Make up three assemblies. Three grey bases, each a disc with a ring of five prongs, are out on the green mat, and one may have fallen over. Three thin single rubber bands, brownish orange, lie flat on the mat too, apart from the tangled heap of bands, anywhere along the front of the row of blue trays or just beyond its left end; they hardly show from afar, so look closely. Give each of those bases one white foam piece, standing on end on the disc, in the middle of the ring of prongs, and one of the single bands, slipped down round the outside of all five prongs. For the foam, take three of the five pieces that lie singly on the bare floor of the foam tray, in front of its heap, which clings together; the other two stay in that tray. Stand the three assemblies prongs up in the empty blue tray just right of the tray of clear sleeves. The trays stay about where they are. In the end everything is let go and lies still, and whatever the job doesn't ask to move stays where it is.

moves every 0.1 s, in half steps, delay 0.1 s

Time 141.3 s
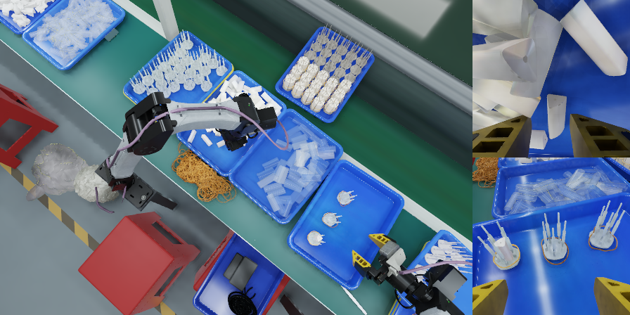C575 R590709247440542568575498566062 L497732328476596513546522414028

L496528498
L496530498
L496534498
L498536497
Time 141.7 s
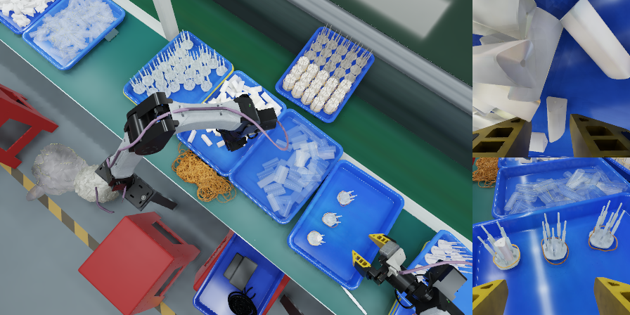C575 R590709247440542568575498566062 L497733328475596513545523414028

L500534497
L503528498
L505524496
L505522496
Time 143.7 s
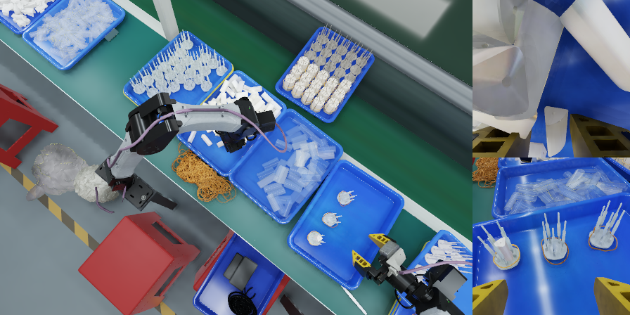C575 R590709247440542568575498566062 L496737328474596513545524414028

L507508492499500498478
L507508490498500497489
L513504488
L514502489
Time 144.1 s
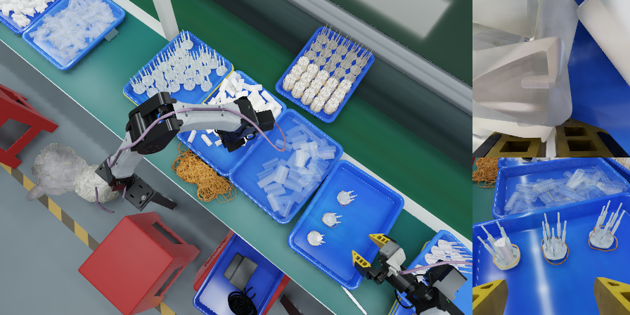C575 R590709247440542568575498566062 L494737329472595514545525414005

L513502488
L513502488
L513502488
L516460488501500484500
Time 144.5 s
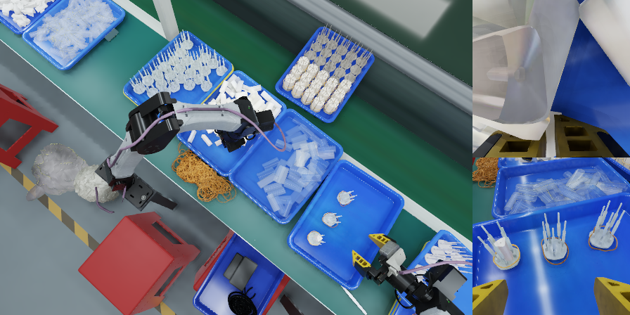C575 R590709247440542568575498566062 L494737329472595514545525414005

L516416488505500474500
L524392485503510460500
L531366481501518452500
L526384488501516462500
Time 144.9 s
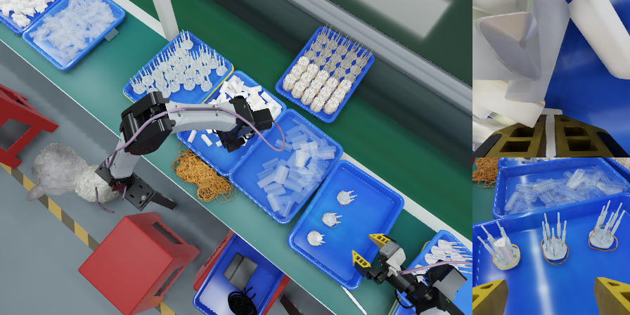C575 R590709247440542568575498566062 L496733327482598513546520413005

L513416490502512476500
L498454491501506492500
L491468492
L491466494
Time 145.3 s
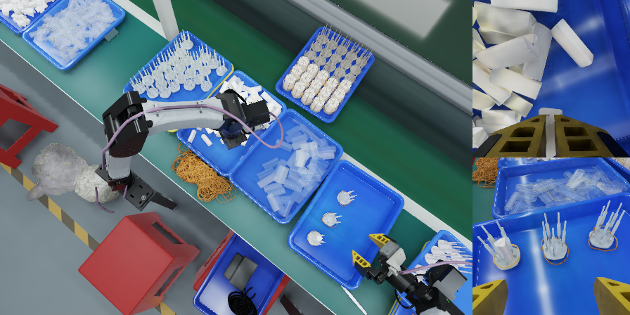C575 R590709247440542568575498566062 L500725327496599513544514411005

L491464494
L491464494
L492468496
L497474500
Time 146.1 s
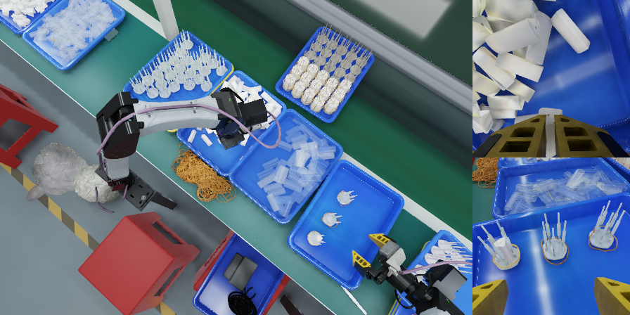C575 R590709247440542568575498566062 L498720325496599513543514411005

L505502504
L504502502
L504502502
L501504502
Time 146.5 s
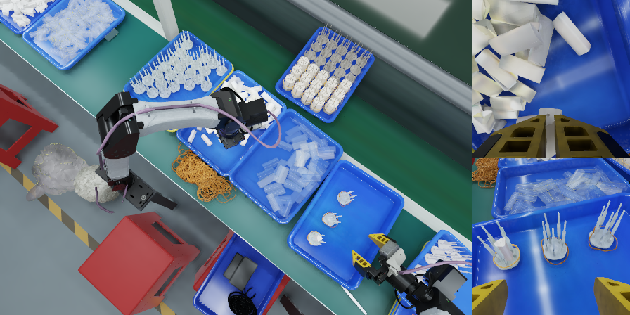C575 R590709247440542568575498566062 L499720326497599514543514411005

L503504500
L500504500
L500504500
L522498483497508490500
L543490467495518476500
L561482451492526466500
L568476444490530460500
L571468444487530457500
L573466444486532455500
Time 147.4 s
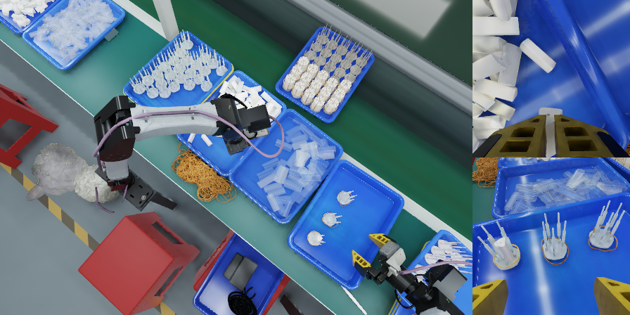C575 R590709247440542568575498566062 L507718320511599512534507406005

L573468444486532455500
L574470442488534454500
L574468439487534452500
L577464439488534451500
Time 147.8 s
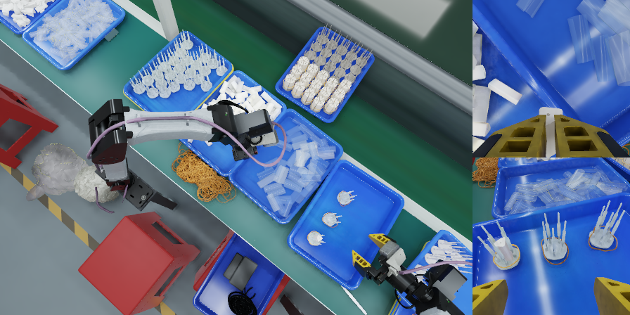C575 R590709247440542568575498566062 L517715312530595504521497402005

L580460440487536450500
L581456438487536450500
L581454438489536448500
L580454437487536447500
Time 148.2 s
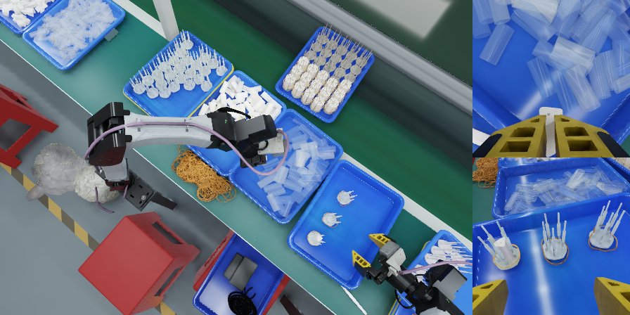C575 R590709247440542568575498566062 L527712304548587494506490401005

L579456435489536448500
L577458436487538450500
L580460437487538450500
L580468437487538450500
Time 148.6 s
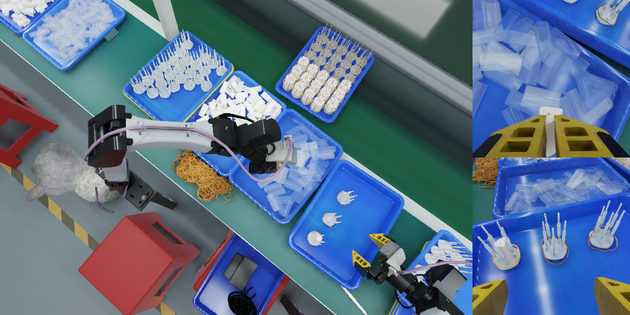C575 R590709247440542568575498566062 L537705296565574482488486402005

L579476435488538451500
L578474434488538451500
L578466434490540450500
L579458435489540448500
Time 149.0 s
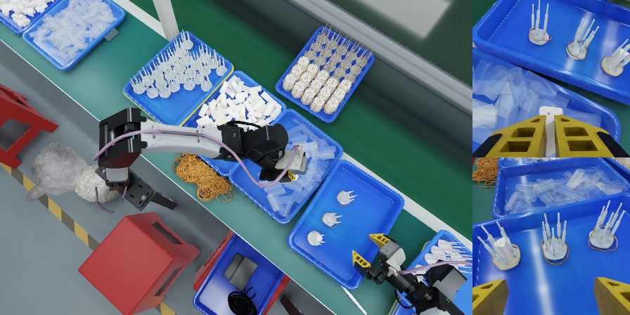C575 R590709247440542568575498566062 L547704288573560468471484406005

L582448436489540446500
L579442435489538443500
L575442433489540443500
L570444434489540443500
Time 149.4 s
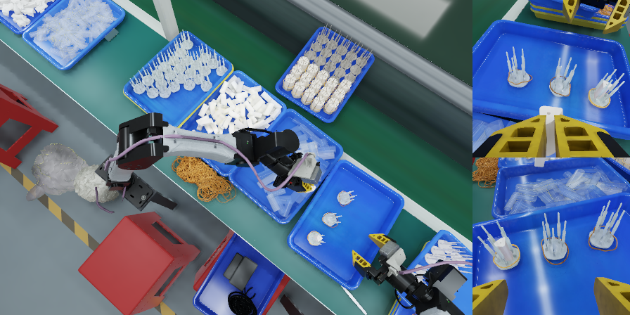C575 R590709247440542568575498566062 L559701280578543454455487412005

L569458432491536449500
L565472436492530456500
L547482447493524465500
L536494455495518476500
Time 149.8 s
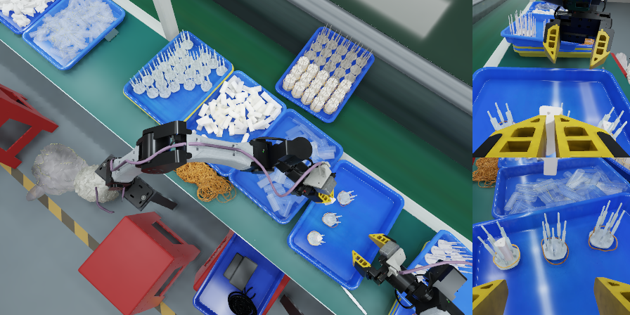C575 R590709247440542568575498566062 L570697271577525442441494419005

L527500467495512484500
L527502472496508488500
L523506475497508490500
L519510478498506494500
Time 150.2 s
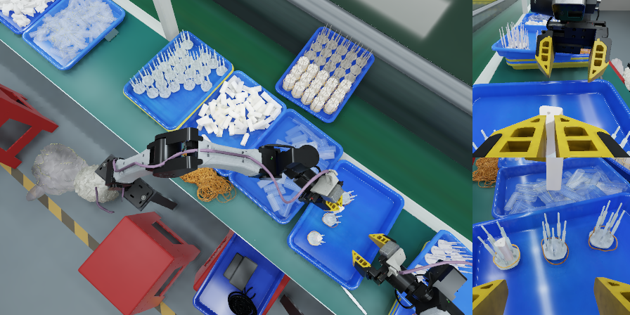C575 R590709247440542568575498566062 L575698266576520438438497422005

L517512482498504494500
L515514486498504494500
L516516488
L516516488
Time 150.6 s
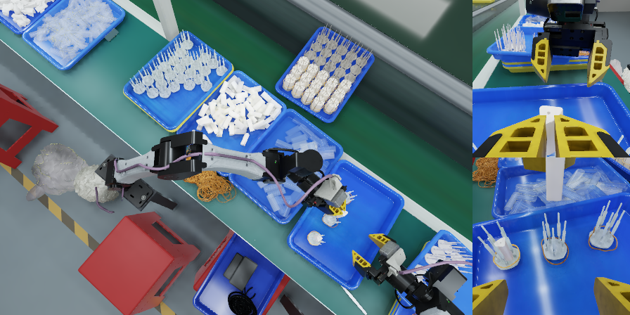C575 R590709247440542568575498566062 L577699264575519437436497423005

L514514489
L511510492
L508506494
L505506496
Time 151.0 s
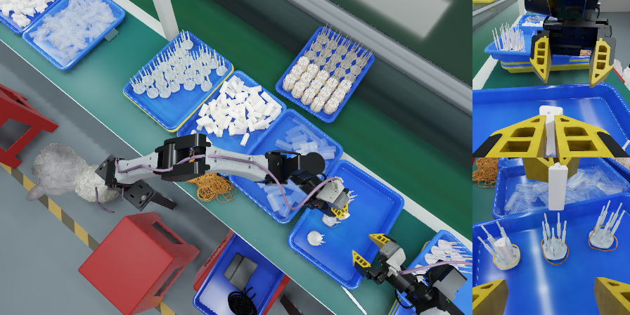C575 R590709247440542568575498566062 L579700262575519437436497423005

L503506498
L503508498
L503508498
L503506498
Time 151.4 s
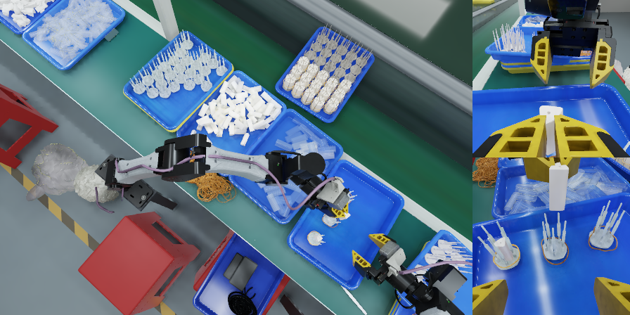C575 R590709247440542568575498566062 L579700262576518437436498423005

L502502496
L500496497
L500492497
L499492498
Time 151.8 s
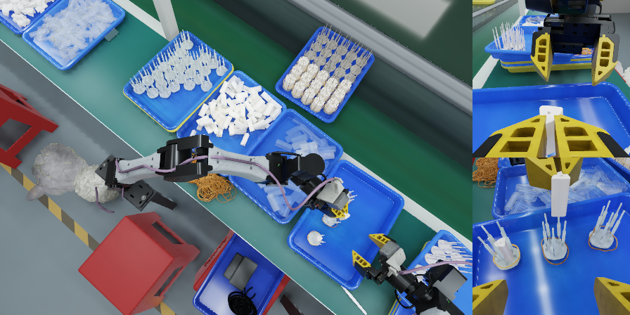C575 R590709247440542568575498566062 L580702262576517437436498423005

hold
hold
hold
hold
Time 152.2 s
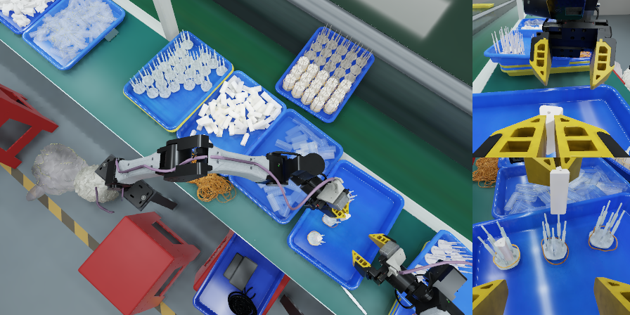C575 R590709247440542568575498566062 L580701262575516436435499424005

hold
L496506498
L494510495
L494518495
L494526495
L495534496
L496542498
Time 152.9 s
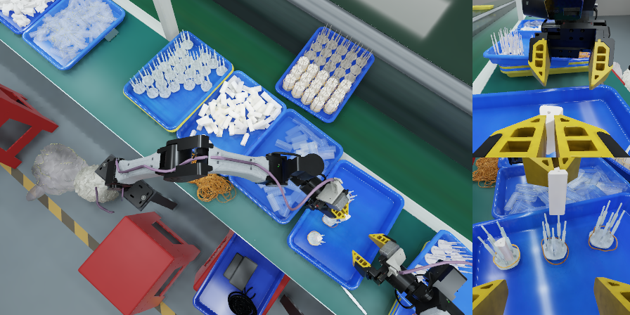C575 R590709247440542568575498566062 L579701262575515436435499424005

L494548499504498509500
L494552499507498512500
L494546499508498514500
L493546500510498517500
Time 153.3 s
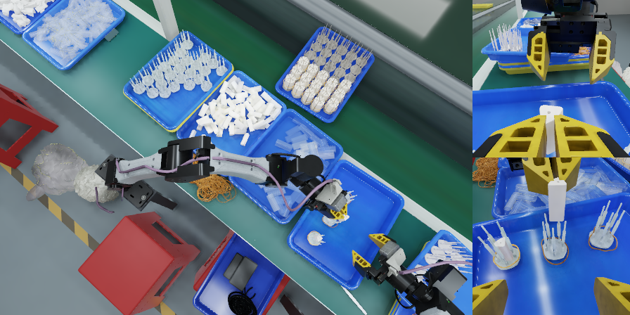C575 R590709247440542568575498566062 L579703261575517436435499424005

L494548502513498518500
L496538501511498514500
L498530501512498513500
L498524501512498513500
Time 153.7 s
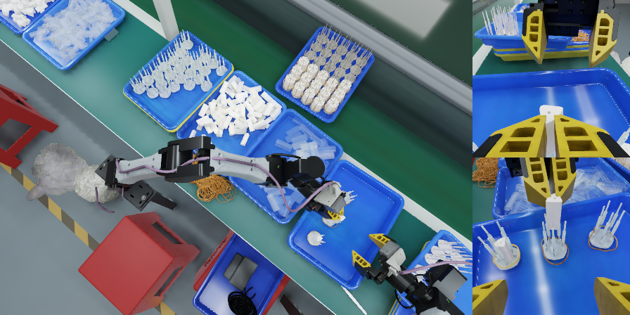C575 R590709247440542568575498566062 L578708261573524436435497424005

L500520503511498512500
L498520501509498508500
L498518501508498507500
L498514501505498504500
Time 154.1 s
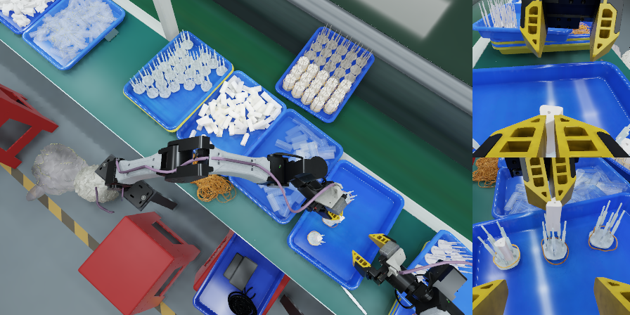C575 R590709247440542568575498566062 L578709261572528437435497424005

L501512502505498504500
L501510502
L501508502
L500506500
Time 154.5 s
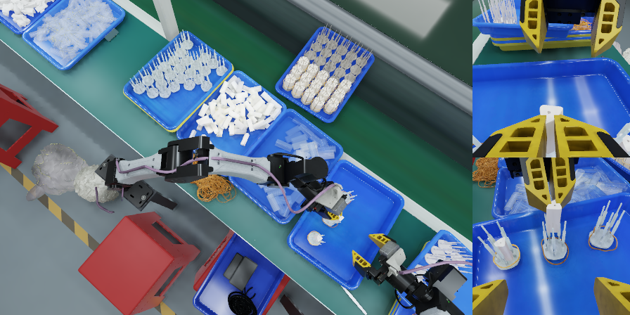C575 R590709247440542568575498566062 L578710261572530438435497424005

L500504500
hold
hold
hold
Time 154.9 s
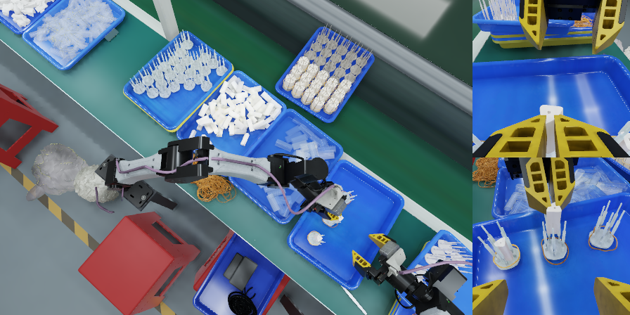C575 R590709247440542568575498566062 L578711261572531438436498424005

hold
L500498500499500498524
L500496500499500498524
L500488500499500498514
L500482500
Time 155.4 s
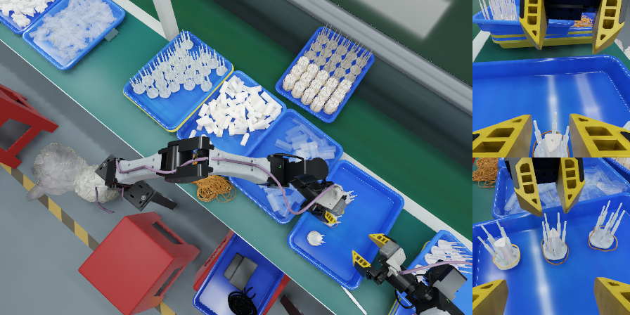C575 R590709247440542568575498566062 L578711261572531438436498424027

L478460517504500502500
L455438534506500505500
L432444549514500512500
L418444557520502513500
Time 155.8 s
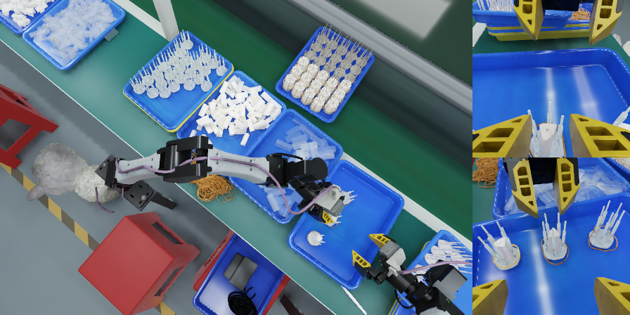C575 R590709247440542568575498566062 L575712262570536438435496424028

L423452561523502510500
L418478557525502516500
L413502554527502522500
L412510549525502523500
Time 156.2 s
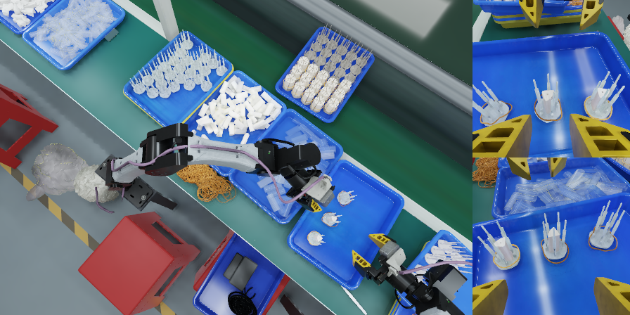C575 R590709247440542568575498566062 L565707270567547442435500424028

L410506553525502523500
L408500557527502522500
L412496556526502521500
L409496556527502522500
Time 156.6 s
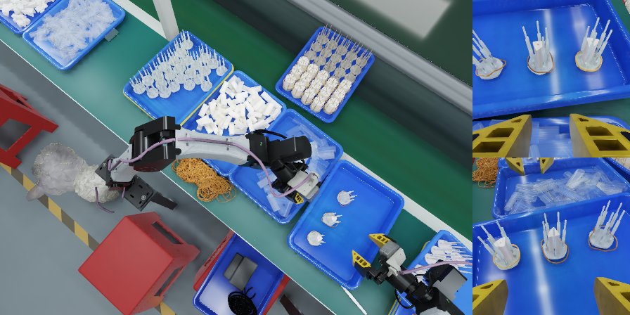C575 R590709247440542568575498566062 L554711276559562448434501425028

L405500557528502524500
L406504551525502523500
L403506554527502525500
L399506556527502525500
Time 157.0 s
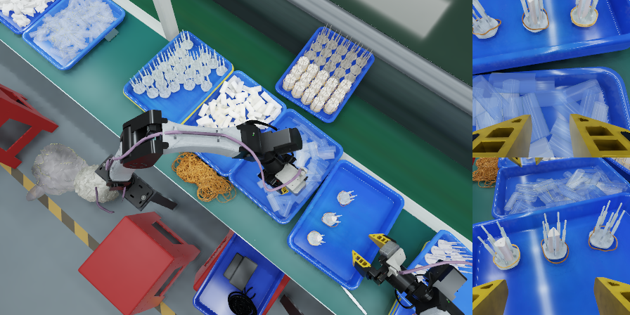C575 R590709247440542568575498566062 L544713284552574457432504426028

L404502552525500523500
L401502555525500523500
L399502556528500524500
L403502551525502523500
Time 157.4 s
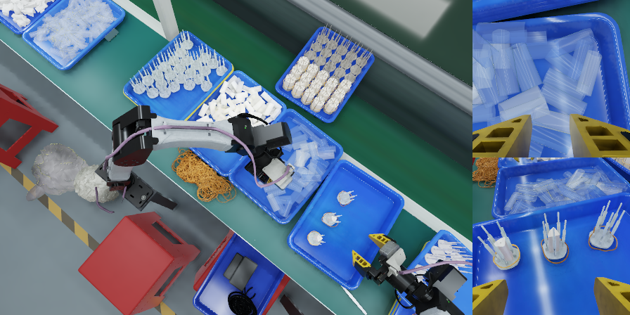C575 R590709247440542568575498566062 L533716291542584466431506428028

L401504552527502525500
L400504553527502525500
L400504550527500525500
L397504553527500525500
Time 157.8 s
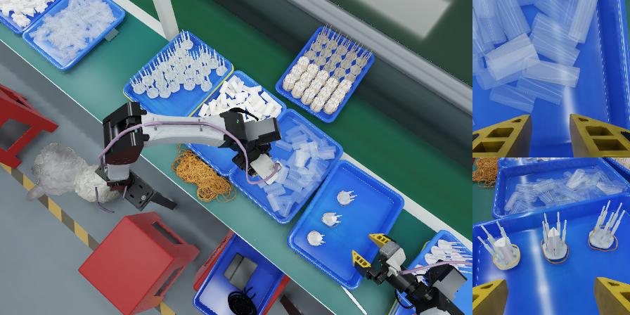C575 R590709247440542568575498566062 L522719298532592478429508430028

L397504556528500527500
L401504552524500525500
L400504553525500526500
L396506551526500528500
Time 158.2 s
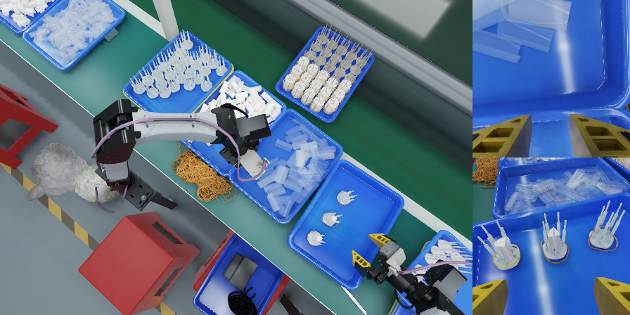C575 R590709247440542568575498566062 L512721305523597489428509431028

L399502549525500526500
L397502550525500526500
L400502550527500525500
L401502548524500525500
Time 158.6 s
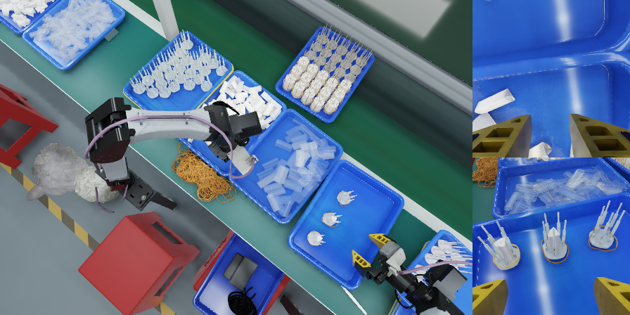C575 R590709247440542568575498566062 L500724313511599502427510433028

L423498534517500520500
L432494529515500516500
L438494524514500515500
L434496522514498515500
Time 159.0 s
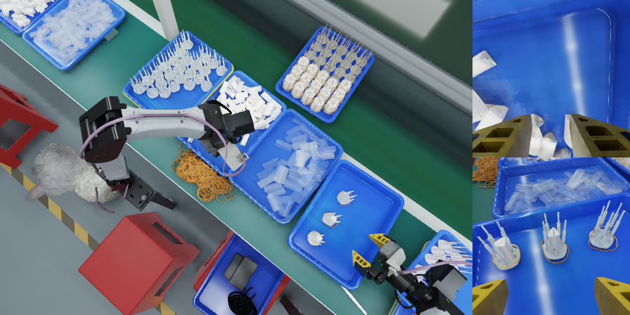C575 R590709247440542568575498566062 L492726318503599512425510435028

L440494520511498514500
L445492517508498511500
L451492515507498510500
L451492512507498510500
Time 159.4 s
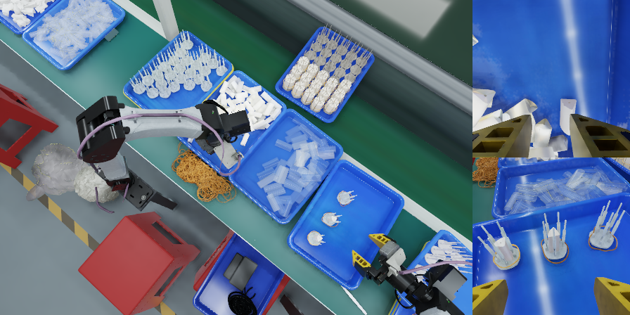C575 R590709247440542568575498566062 L487727321498598517424510435028

L453492511506498508500
L454492512506498508500
L457490510505496506500
L465490507504496505500
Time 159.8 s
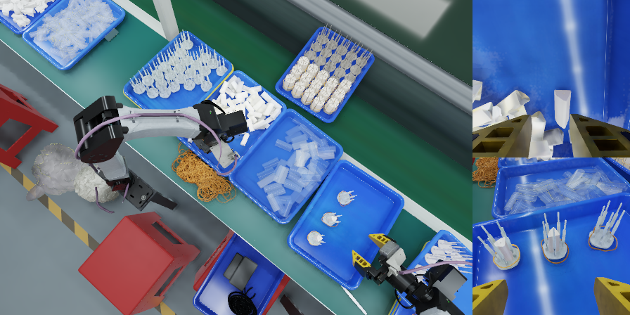C575 R590709247440542568575498566062 L484728323495598520424509436028

L470490503
L470490500
L470490500
L470490500
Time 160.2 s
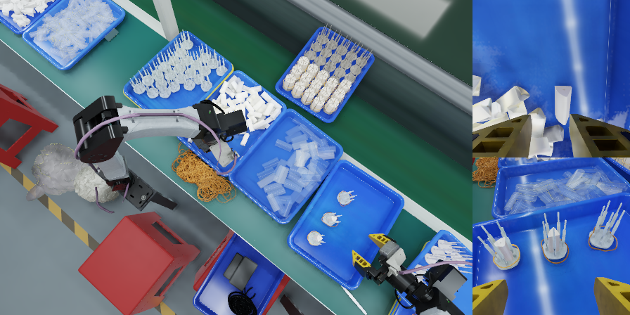C575 R590709247440542568575498566062 L484728323495598521424510436028

L474490499
L483494498
L488500497
L493502498
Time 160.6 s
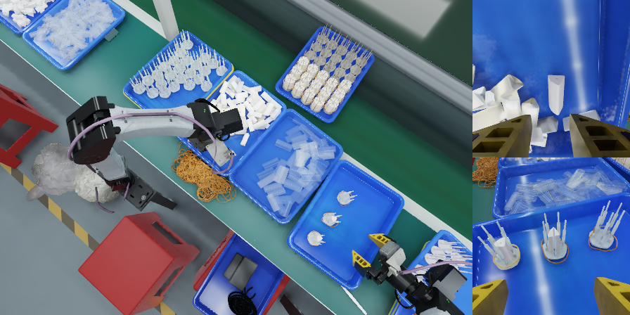C575 R590709247440542568575498566062 L481726323495597522424510435028

L496502498
hold
hold
hold
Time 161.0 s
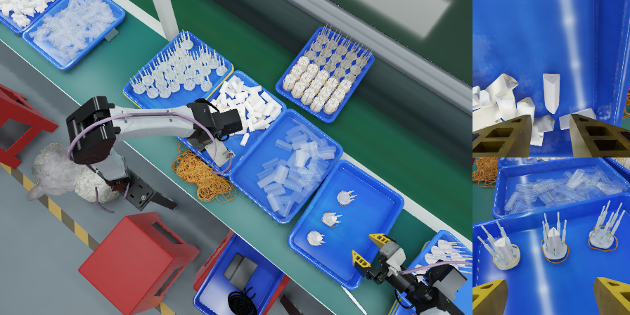C575 R590709247440542568575498566062 L480726323493598521424509435028

hold
L504520502496500511500
L507536502493500520500
L508538504493500520500
L508538504495500514500
L505528504498500507500
L508526504
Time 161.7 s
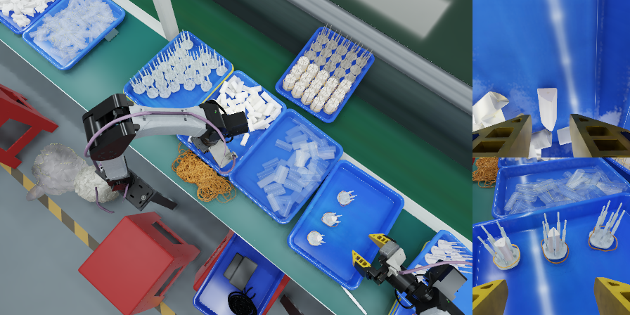C575 R590709247440542568575498566062 L480732323485597518424500435028

L508530504
L508530504
L507530502
L504526502
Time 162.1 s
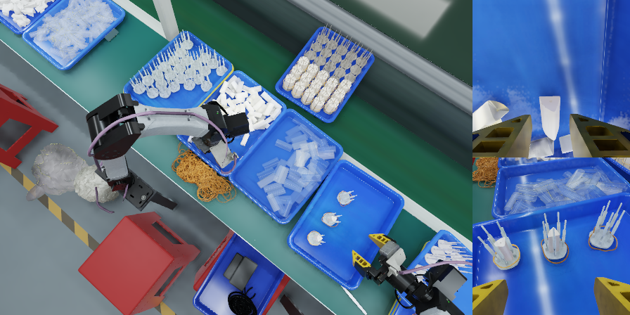C575 R590709247440542568575498566062 L481734324484597518424499435028

L503528500
L503530500
L500526500
L501522502
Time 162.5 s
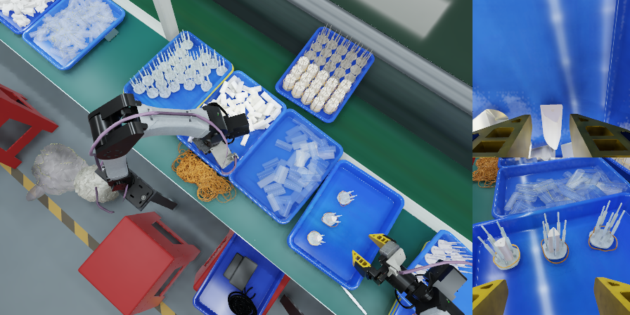C575 R590709247440542568575498566062 L481736324484597518424500435028

L503516500
L503516500
L501516502
L500516500
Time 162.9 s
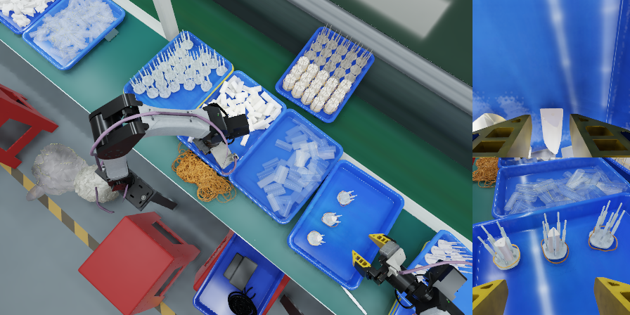C575 R590709247440542568575498566062 L481737324484597518424500435028

L500512500
L500508500
L500506500
L500506500
L500506500
L500506500
L500506500
L500506500
L500506500
L500506500
L500506500
L500504500500500500479
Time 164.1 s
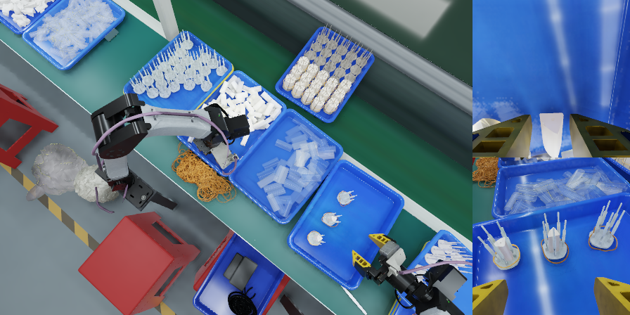C575 R590709247440542568575498566062 L481738324484597518424499435028

L499504498500500500479
L494504495497500502489
L491498492
L491498492
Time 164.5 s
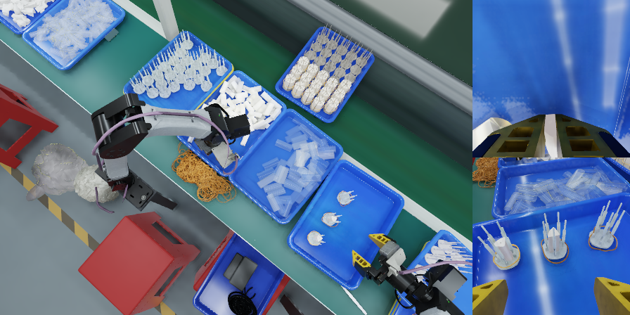C575 R590709247440542568575498566062 L482738325485597520424501435006

L490498493
L490498493
L491498492
L491456492501500492500
L494412492504498482500
L503388488494498472500
L523372487484496462500
L523406487483496468500
L517440490487500480500
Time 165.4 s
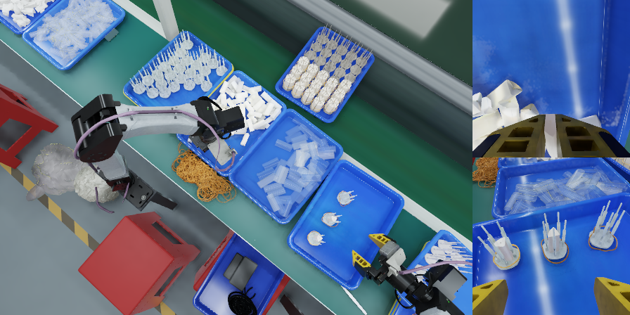C575 R590709247440542568575498566062 L482726324495598517426508433006

L506466485493502490500
L506470488494504492500
L507470492497502492500
L508470494498502491500
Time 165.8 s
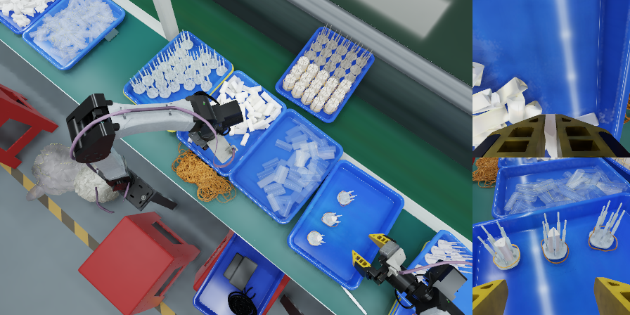C575 R590709247440542568575498566062 L483724323498599513427507432006

L510470497500502490500
L510474500501502492500
L507484500
L503496500
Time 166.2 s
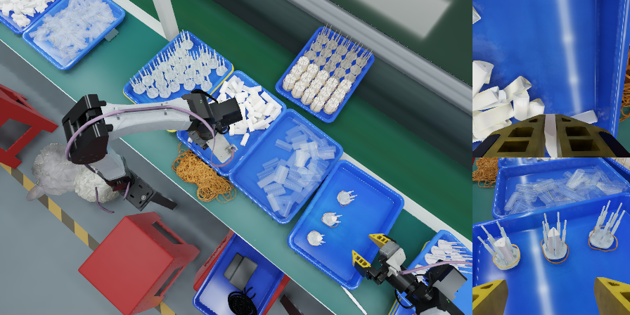C575 R590709247440542568575498566062 L484721323501599512427509433006

hold
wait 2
L526494488492498493500
L555488476485498484500
L568484471480496480500
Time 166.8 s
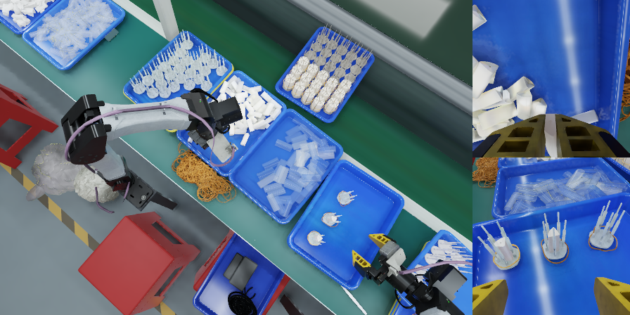C575 R590709247440542568575498566062 L485719322504599511427510433006

L581488464476494478500
L583494457472494479500
L579496458473494481500
L583494457472494479500
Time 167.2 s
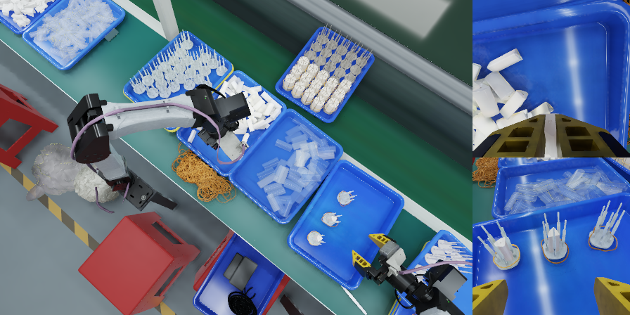C575 R590709247440542568575498566062 L496715318515599501429512431006

L587490456472494476500
L587492459472494476500
L590492457471494475500
L595490456471492475500
